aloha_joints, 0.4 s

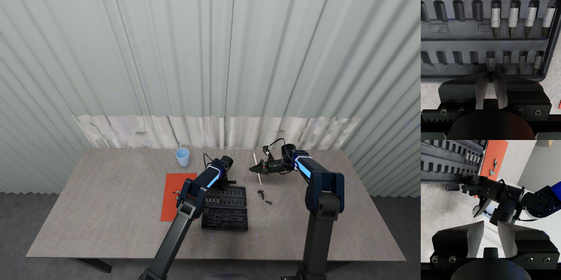R joints -6 127 94 -46 -62 -12, 457 -152 223, 17 87 -46, -30 49 82, 21. L joints -28 160 133 -54 -4 -23, 473 -2 30, 12 -1 -99, 10 99 0, 6. Camera -56 67 1016, 67 -2 -74, -3 -100 0
[-0.495, 2.792, 2.326, -0.947, -0.067, -0.407, 0.08, -0.103, 2.214, 1.642, -0.811, -1.074, -0.215, 0.25]

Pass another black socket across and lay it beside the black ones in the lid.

[-0.496, 2.792, 2.322, -0.947, -0.068, -0.408, 0.00, -0.103, 2.214, 1.642, -0.811, -1.075, -0.215, 0.26]
